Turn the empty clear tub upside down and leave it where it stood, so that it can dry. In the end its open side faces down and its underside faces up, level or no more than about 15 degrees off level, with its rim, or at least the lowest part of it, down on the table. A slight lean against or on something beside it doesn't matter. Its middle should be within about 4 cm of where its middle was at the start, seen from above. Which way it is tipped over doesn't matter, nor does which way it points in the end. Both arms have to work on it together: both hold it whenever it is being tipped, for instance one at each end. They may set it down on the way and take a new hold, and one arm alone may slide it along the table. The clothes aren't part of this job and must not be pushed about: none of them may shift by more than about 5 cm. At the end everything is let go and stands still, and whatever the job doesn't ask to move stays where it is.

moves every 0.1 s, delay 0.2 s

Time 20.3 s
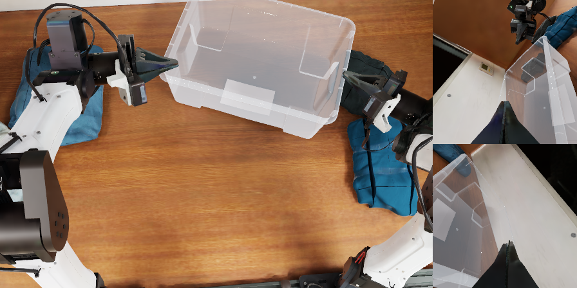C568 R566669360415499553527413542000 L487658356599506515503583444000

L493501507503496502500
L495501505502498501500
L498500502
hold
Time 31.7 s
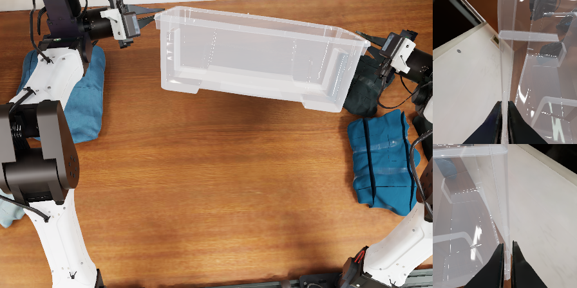C568 R572663379417505556540435565008 L479660388596505529518568429007

R473478488505488500500 L522485487500509498500
R473478488505488500500 L522485487499509498500
R473478488506488500500 L521485487500509498500
R473477488507488500500 L522485487500509498500
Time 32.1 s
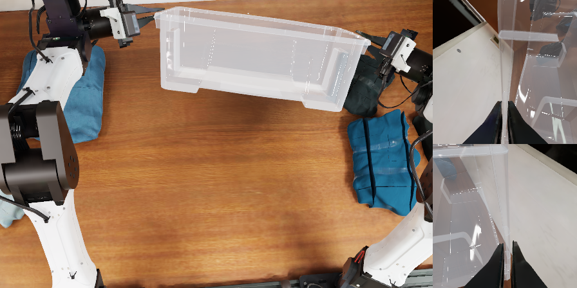C568 R572663379417506556540437566008 L479660387596505529518567428007

R473477488507488500500 L522485487500509498500
R472476489502488502500 L521484488496509497500
R471476490498489504500 L520483489491508495500
R470475492491489507500 L520482492484507494500
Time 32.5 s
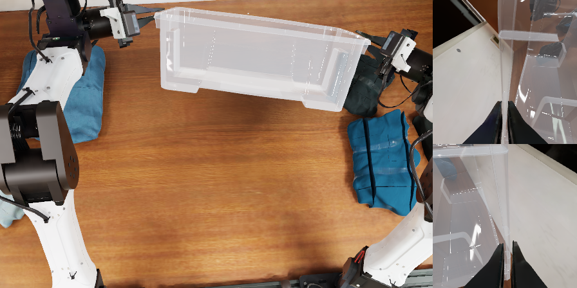C568 R572663379417506556540437566008 L479660387596505529518566427007

R469474493485490510500 L519482494477507492500
R470475493482490511500 L520484495474507492500
R470476493481491512500 L521488496472508491500
R472477494482491513500 L522494497471508491500
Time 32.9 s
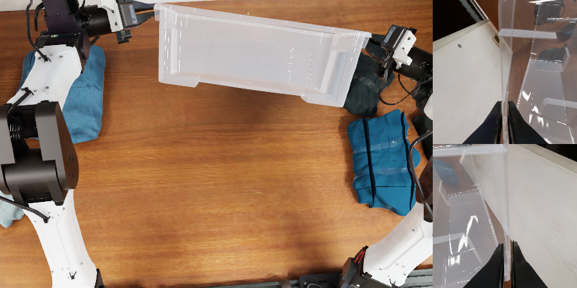C568 R571664380417508555546452575008 L478657388595506530522553418007

R473478495481491514500 L523500498469508490500
R474480496480491515500 L524508499467508489500
R475483497479491516500 L525515500464509489500
R476486497478491517500 L525518502463509489500
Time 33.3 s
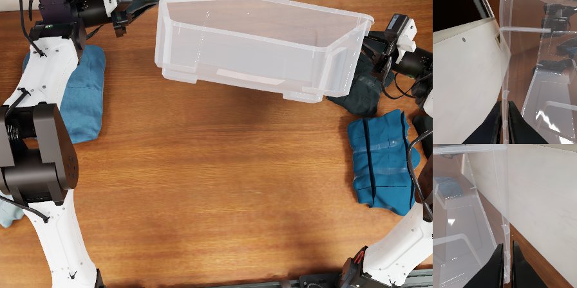C568 R570663380417508555552474582008 L478652390595506530527535410008

R476490497476491517500 L527517501463508489500
R475493497474491517500 L528517501463508490500
R475493497474492516500 L528516501463508491500
R475492498475492514500 L529515502465507492500
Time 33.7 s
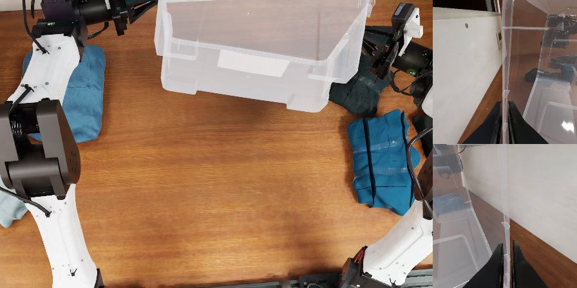C568 R571664382417507556556500583008 L478654392595507530530505405008

R475492500476492513500 L529516503467506492500
R476492501478492512500 L529518502469505493500
R475493501478491512500 L529521501468504494500
R474495499477490512500 L528522494469502494500
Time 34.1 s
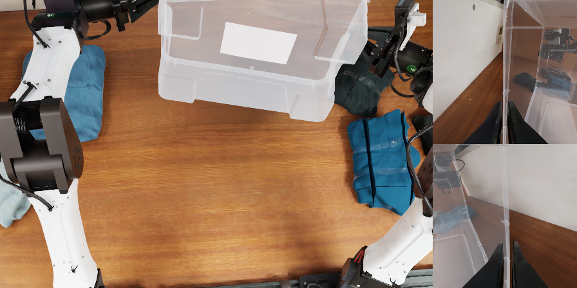C568 R571666384418511556556529577008 L479656395595510529531474408007

R474494497479489512500 L527522489472500494500
R474494494480487513500 L526526479472498493500
R473493491482486514500 L525522471473497493500
R473492489485485515500 L523514463475495492500
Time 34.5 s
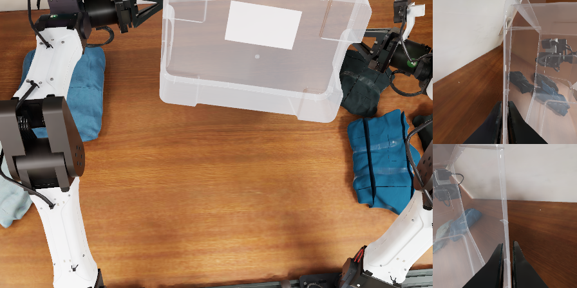C568 R572672385418519554554556562009 L479665394594515532535447423007

R472492486485484515500 L522509459477494492500
R472496485486485515500 L521511457477494491500
R472499488491486514500 L520515458479494491500
R472494492497489513500 L520511468484497493500
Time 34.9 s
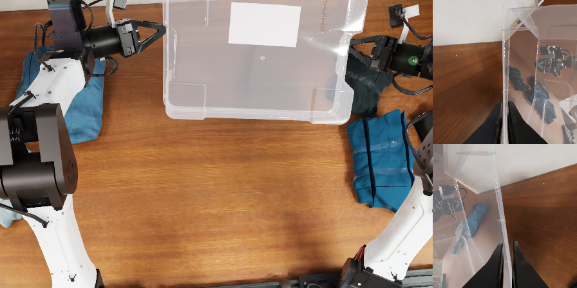C568 R572678382414527543546577545009 L478672383590518540540428443007

R471496493496490512500 L519515469484496493500
R471497492494491511500 L519519467484494493500
R472496494495492511500 L519518470485495493500
R471503495492493511500 L519524472483495493500
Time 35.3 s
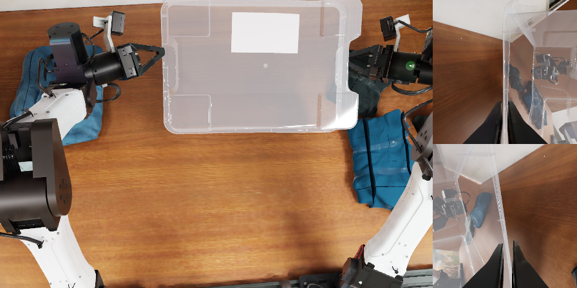C568 R571685378411531533542584535009 L477678374586520548542419458007

R471508494488494510500 L518528472482493492500
R471503496491495509500 L519521477486496494500
R471509498488496508500 L519525484483497494500
R470515500484497507500 L519528489482497493500
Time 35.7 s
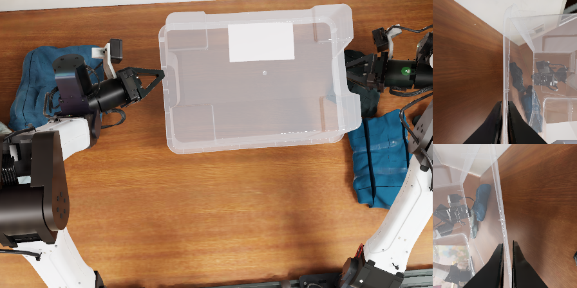C568 R570693375409533527539589524008 L477687366581524554542412477007

R470524500484498505500 L519537491482498495500
R469530499485497504500 L519545493484500497500
R470530497487497503500 L519548493486503499500
R470522495489497504500 L520540492489505499500
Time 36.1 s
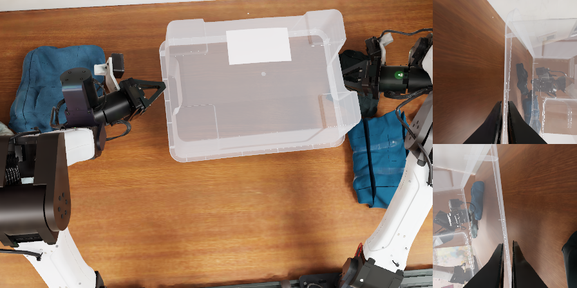C568 R570702376410537524541590513008 L476695365577530557541409493007

R470516493493496501500 L519533491491505502500
R470512493495496500500 L520528491493505504500
R471511492497495499500 L520527492494506505500
R471512490497495499500 L520525492496507505500
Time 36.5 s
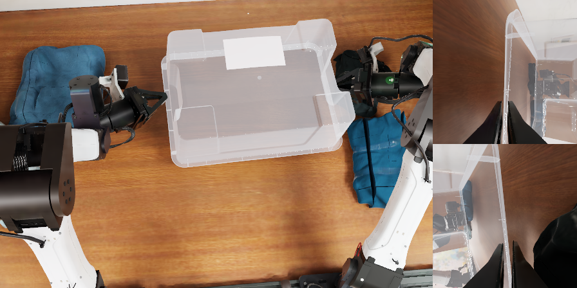C568 R570710376412543522545589505008 L476704365574538555543410504007

R471514488497494499500 L520523493497507505500
R471515488497494500500 L520519494499508505500
R471516487496493500500 L520517494499508504500
R471517486496493500500 L520515495500509504500
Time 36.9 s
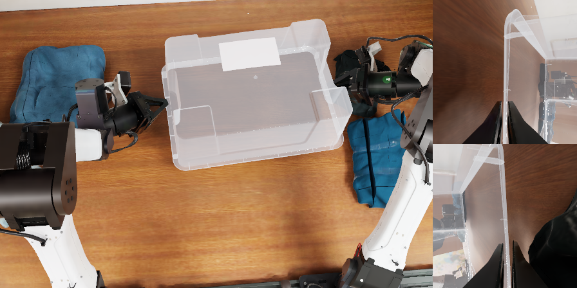C568 R570711376415548523550586505008 L476710363571546554548413511007

R471519486497493499500 L520514495500509504500
R472521485497493498500 L520514496501509505500
R472519485496493500500 L520510497502509503500
R472518485496493501500 L520506498503510502500
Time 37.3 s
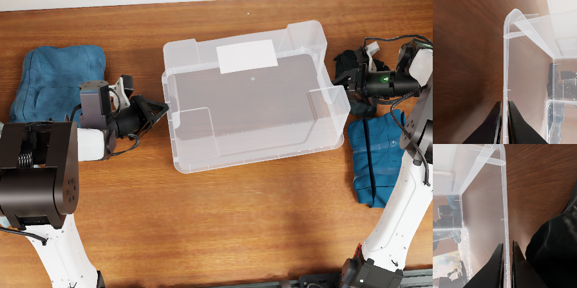C568 R570712376417552523554584505008 L476714362568551553553416514008

R472517485496493502500 L520503498503510500500
R472517485496493503500 L520502499503510500500
R472517485496493503500 L520501499504510499500
R472517485496493503500 L520500499504510499500
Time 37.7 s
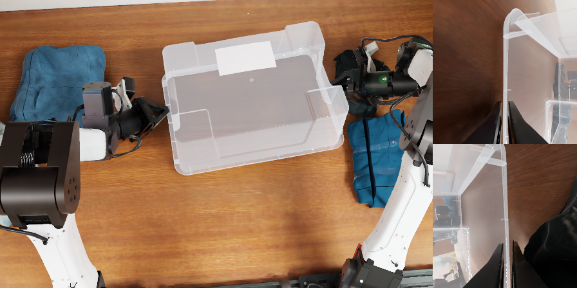C568 R570713376418553523555583505008 L476715362566553553555418515008

R472517485496493503500 L520500499504510499500
R472516485496493503500 L520500499504510499500
R472516485496493503500 L520500499504510498500
R472516485496493503500 L520500499504510498500
R472516485496493503500 L520500499504510498500
R472516485496493504500 L520500499504510498500
R472516485496493504500 L520500499504510498500
R484509491498496502500 L511501499502506499500
R496502498500499501500 L503502500501501500500
R499500500500500501500 L500502500501500500500
R499505500501500494500 L501503500
R499510500503500488500 L501503500
R499515498503500483500 L501503499
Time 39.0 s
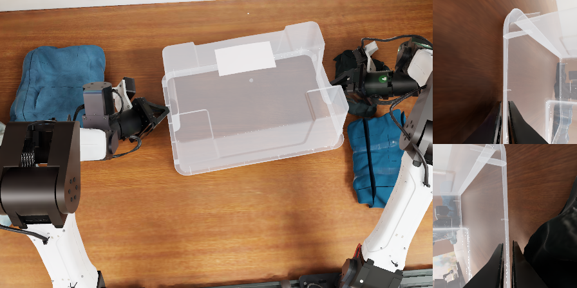C568 R570713377419553523556583505008 L476715362566554553555418515008

R499518496502499479500 L500502499
R501514496500499483514 L498500499501501500514
R502508495498498488506 L496498499501502499507
R507500495498499493508 L491495498500501500509
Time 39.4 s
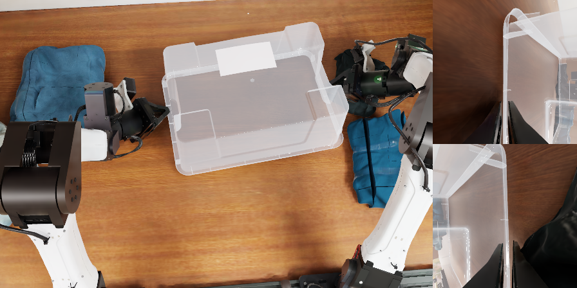C568 R570715378428564526568573508011 L476716362565554553555418515011

R509495497498499496500 L485494497
R513481500500499498512 L480481498501500501511
R516469503502499500510 L476471501503499502509
R517453507504499502517 L475454506505498503517
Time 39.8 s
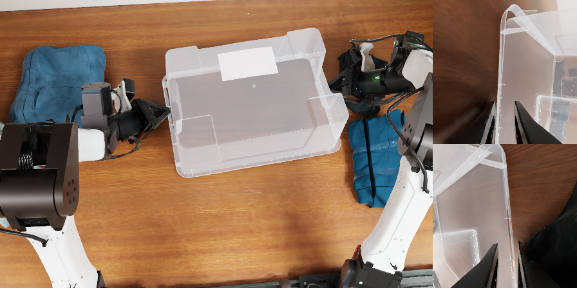C568 R571714376431569522571570505023 L476714359568554549553417517024

R517442509506500504512 L474442510506497504513
R517437511508500505516 L473436515508496505516
R517436510508501506511 L473437516509496505511
R515454510509501504505 L475459514507495505505
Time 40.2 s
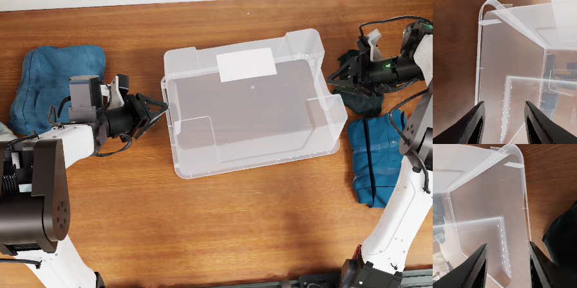C568 R572701375427566517567574502045 L475699357571554546552416517045

R514474509509501502500 L477479513505494505500
R512489505506501500500 L478494510503494505500
R511491504505501500500 L478498510502494505500
R512492504505501500500 L478498510502494505500
